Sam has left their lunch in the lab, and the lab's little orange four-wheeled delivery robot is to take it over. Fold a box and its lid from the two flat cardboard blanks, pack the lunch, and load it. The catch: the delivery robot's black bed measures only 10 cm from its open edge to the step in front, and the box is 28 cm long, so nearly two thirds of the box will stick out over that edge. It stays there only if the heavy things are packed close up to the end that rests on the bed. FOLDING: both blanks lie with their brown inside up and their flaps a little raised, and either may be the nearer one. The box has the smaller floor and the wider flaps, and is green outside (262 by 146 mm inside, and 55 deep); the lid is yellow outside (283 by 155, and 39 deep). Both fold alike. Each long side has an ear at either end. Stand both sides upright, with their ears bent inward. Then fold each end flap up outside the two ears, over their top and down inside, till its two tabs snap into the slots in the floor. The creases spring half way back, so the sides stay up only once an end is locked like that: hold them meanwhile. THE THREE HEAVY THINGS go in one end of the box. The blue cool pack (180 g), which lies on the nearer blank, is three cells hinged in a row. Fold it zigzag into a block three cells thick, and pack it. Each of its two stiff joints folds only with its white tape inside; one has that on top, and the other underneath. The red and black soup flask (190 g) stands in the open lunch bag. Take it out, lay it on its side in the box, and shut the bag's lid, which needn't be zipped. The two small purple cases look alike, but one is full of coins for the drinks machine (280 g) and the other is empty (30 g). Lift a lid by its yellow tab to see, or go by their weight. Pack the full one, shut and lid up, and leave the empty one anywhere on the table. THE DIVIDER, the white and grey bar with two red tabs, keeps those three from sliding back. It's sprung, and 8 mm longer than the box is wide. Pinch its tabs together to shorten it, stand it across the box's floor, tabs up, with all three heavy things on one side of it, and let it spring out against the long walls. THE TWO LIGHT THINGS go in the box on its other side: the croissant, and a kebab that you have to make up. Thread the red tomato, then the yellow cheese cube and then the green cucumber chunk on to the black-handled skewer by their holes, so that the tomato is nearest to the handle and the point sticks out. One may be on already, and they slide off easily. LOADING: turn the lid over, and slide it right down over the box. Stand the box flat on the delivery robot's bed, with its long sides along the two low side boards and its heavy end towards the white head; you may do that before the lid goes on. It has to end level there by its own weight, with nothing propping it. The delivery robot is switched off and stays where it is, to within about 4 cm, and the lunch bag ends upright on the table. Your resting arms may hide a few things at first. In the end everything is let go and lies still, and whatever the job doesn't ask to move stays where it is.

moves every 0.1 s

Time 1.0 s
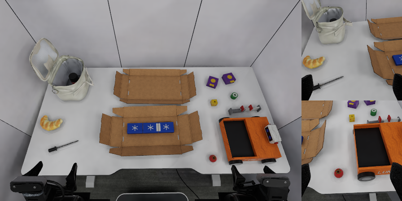C560 R581658278500555583600502499099 L428649278499546589600506498100

R493494509495502510479 L507497510494498489478
R487487518490504520479 L513494520488496478478
R481482527485507527488 L519492530483494470489
R477479533485509530500 L524490536482492467500
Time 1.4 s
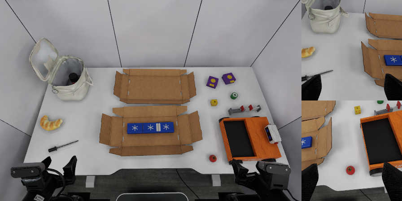C560 R579657281493564577598516495079 L430649283503556583599490503078

R475483538484511529500 L527493539481490467500
R474486541483512529500 L528496541481488468500
R472492544482513527500 L529501542479486469500
R471495545481514526500 L530505543478484471500
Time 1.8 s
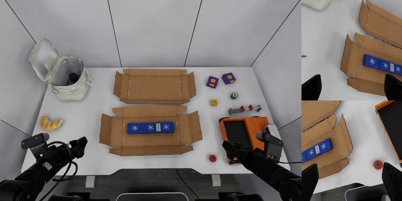C560 R569653294479577560586544473079 L438649297517572567587457523078

R469501547480517524500 L532510544477483472500
R467506548479518522500 L533515544477482474500
R464513548478519521500 L535521543476480476500
R463518547477520520500 L537525543475479477500
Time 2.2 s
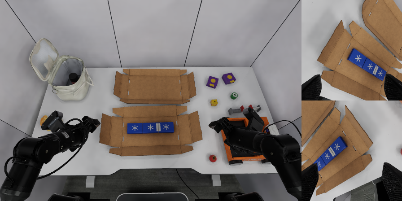C560 R559657309471585544566551445079 L448655310526582550566447553078

R461526546476521517500 L538531541474477479500
R459531544476522516500 L538535539473477481500
R458539541475523513500 L539542536472476484500
R457543539475524512500 L540546533472475485500
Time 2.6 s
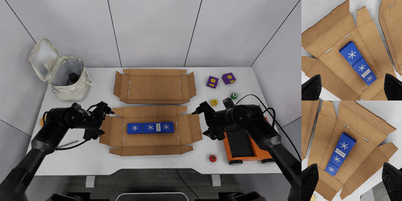C560 R546669322466591524543537418079 L459669322532590530540459582078

R456551535475525510500 L541553529472473488500
R456556531475525508500 L541557525472472490500
R456563525474526505500 L540563520472471493500
R457568520474527504500 L539567516471471494500
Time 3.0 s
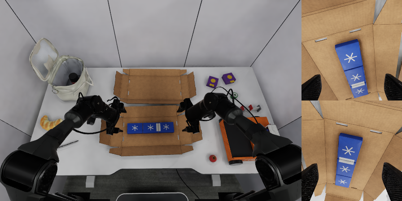C560 R533686329465593508520515403079 L469686329534593512513482598078

R471546513483519502500 L527546510481480496500
R485523507492511502500 L516523505490489497500
R494504505498504501500 L508505503497496498500
R497498505 L505499503
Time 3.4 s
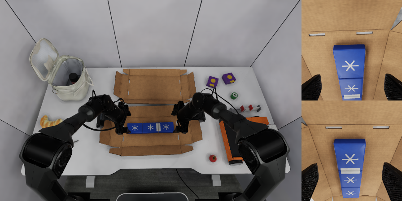C560 R527698332465594499504501400079 L474698331535594503497498600078

R497499504 L505500501
R498500502 L504501500
L504501500
L504501500
L504501500
L504501500
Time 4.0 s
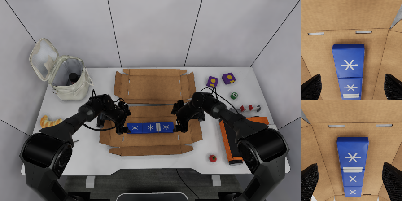C560 R526698333465594500503501400079 L475698332535593503496498600078

L504501500
L503500500
hold
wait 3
R496509499 L504510500
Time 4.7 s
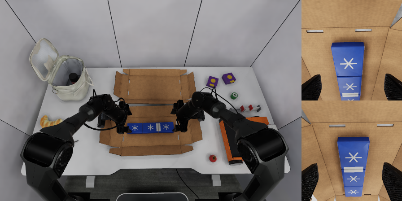C560 R526698333465594500503501400079 L476698332536593503495499600078

R492518499 L506518500
R493517499 L505517500
R494518500 L504518500
R495517499 L504518498
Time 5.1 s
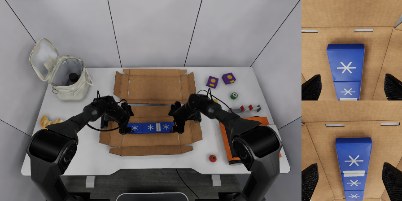C560 R523702333464593499502500400079 L478703333537593503494499600078

R496517498 L504518497
R497514497 L502514497
R498512498 L501512497
R499511498 L501511497
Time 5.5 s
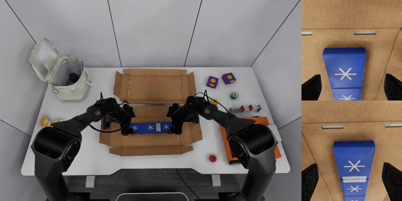C560 R522706333464593499502500400079 L479706333537593503494499600078

R499511498 L501511497
R499511498 L501512496
R499512497 L501512496
R499511497 L501511496
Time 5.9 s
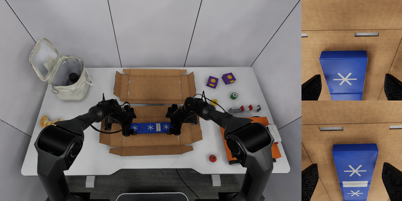C560 R521709333464593500502500400079 L480709333537593503494499600078

R500508497 L500508497
R501505497 L499505497
R502503497 L498503496
R502503497 L498503497
R502503497 L498503497
R502503497 L498503497
R503503497 L498503497
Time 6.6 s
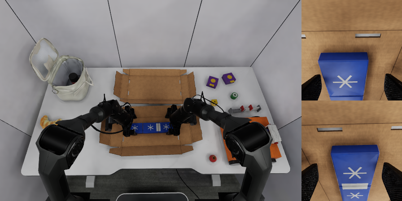C560 R520710333464593500502500400079 L481710333537593503494499600078

R503503498 L498503497
R502502498 L498502497
R502502499 L499501498
R502502499 L499501499
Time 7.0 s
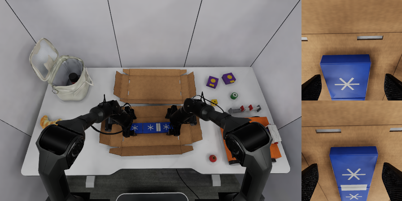C560 R520710332464593499503500400079 L480711332536593503495499600078

R502502499
R502502499
R502502499
R501501499
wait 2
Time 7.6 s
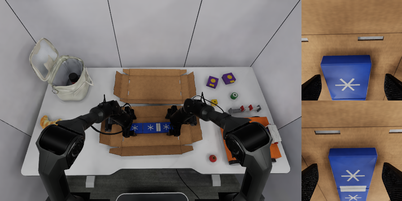C560 R521710332465594499503500400079 L480711332536593503495499600078

R501500500500500500462 L500500500500500500462
R501500500500500500462 L500500500500500500462
R501500500500500500475 L500500500500500500476
R500500500500500500489 L500499500500500500488
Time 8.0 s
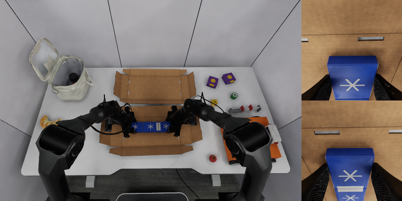C560 R521711332465594499503500400052 L480711332536593503495499600052

R500500500500500500489 L500499500500500500488
R500500500500500500489 L500499500500500500488
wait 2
L500498500
R500499500 L500496500
R499498500 L499491500
R499498500 L499486500
R498497499 L498478500
R496496499 L497471500
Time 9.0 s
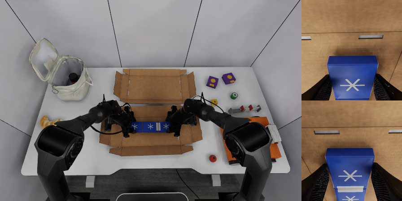C560 R521711332465594499503500400052 L480709332536593503495499600052

R493496499 L497466499
R490495499 L497464499
R485495499 L498463499
R482495499 L499462499
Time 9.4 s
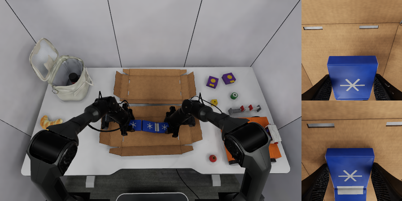C560 R518710331465594499503500400052 L478700331535594502495500600052

R478495500 L501464498
R475495499 L503465498
R473496498 L505470498
R471496497 L508474497
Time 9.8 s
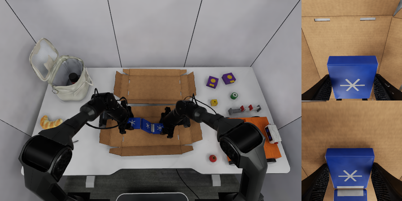C560 R512710330465594498503499400052 L478692330535594502495500600052

R478496499 L508481499
R479497499 L510485499
R479497498 L511488499
R481497498 L510490499
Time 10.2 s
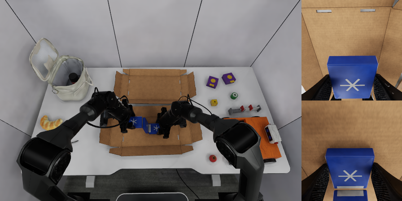C560 R508710330466594499503500400052 L480689330536593503495499600052

R481498497501500502490 L511494498
R483499497 L511496499
R484499498 L510498499
R486499499 L510500499
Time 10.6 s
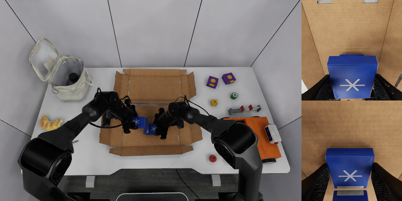C560 R506711329465594499503500400052 L483688329537593503495499600052

R488499500 L510501500
R490500500 L510502501
R491500500 L508503501
R491500501 L505502501
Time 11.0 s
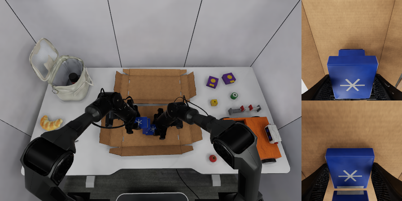C560 R505711329465594499503500400052 L486688329537593503495499600052

R492500501 L503502501
R492500501 L502501501
R493500500 L501501501
R493500500
R493500501
R493500501
R493500500
R493500500
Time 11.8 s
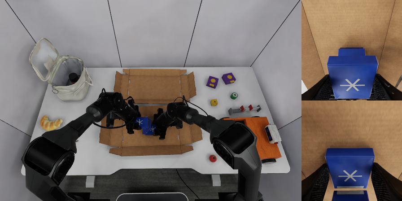C560 R504711329465594499503500400052 L487688329537593503495499600052

R493500501
R493500501
R493500500
R493500500
R493500500
R493500500
R494500501
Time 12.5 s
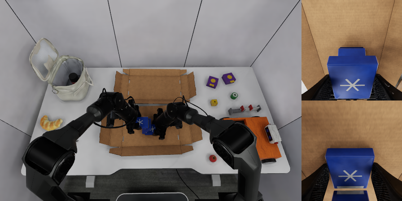C560 R504711329465594499503501400052 L487688329536593503495499600052

R494500500
R496500500
R497500500
R497500500
R497500500
R497500500
R498500500
R498500500
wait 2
R500499500500500500519
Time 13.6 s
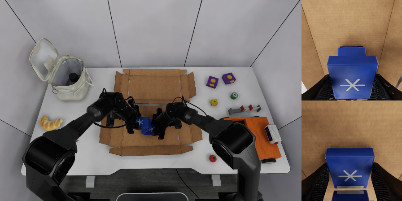C560 R503711329464593500503501400054 L487688329536593503495499600052

R501498500500500500519
R510490500500500500514
R520481502 L501500500
R529472502 L503501500
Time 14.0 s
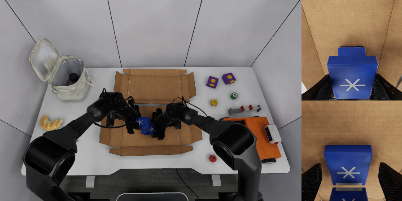C560 R503709328464593501503502400070 L487688329536593503495499600052

R537467502 L505502500
R541465499 L512506501
R543465497 L518509501
R535473496 L517508501
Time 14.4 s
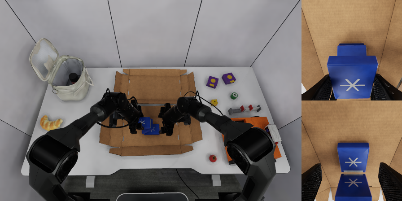C560 R512698330462592502501502400070 L490690329536593502495499600052

R535473496499498497500 L517511501
R535473496499498497500 L516513501
R535473496498499497500 L515513501
R527481496 L514516501
